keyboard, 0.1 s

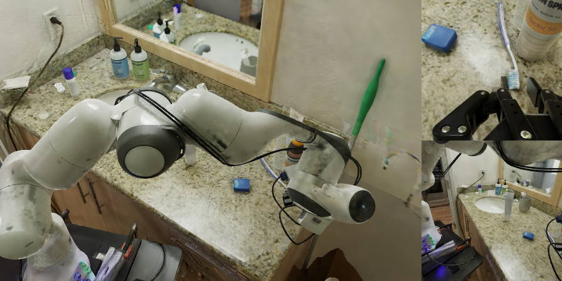R 248 914 687, -21 72 65, 95 0 31, 32. Camera 952, 0 71 70, 100 0 0

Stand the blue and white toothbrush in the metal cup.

-
